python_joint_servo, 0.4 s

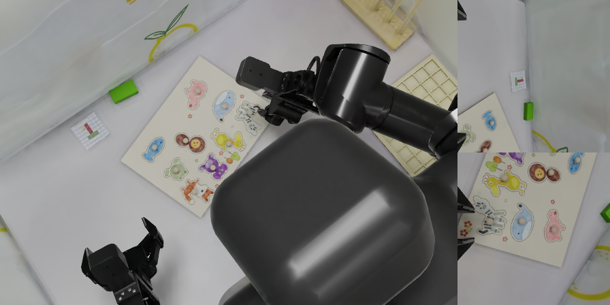R joints 14 -28 22 -132 -10 84 11, 293 -163 100, 30 22 -93, 59 -80 0, 28. L joints 61 9 3 -143 7 29 -3, 253 221 183, 80 -13 -59, -14 -99 3, 107. Camera 115 66 1236, 13 -9 -99, -59 -81 0
right.servo_j([0.252, -0.490, 0.384, -2.305, -0.171, 1.460, 0.197])
right.gripper.move(0.028)
left.servo_j([1.059, 0.163, 0.052, -2.490, 0.125, 0.501, -0.049])
left.gripper.move(0.107)

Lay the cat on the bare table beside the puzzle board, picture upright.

right.servo_j([-0.252, -0.597, 0.752, -1.989, -0.816, 1.561, -0.192])
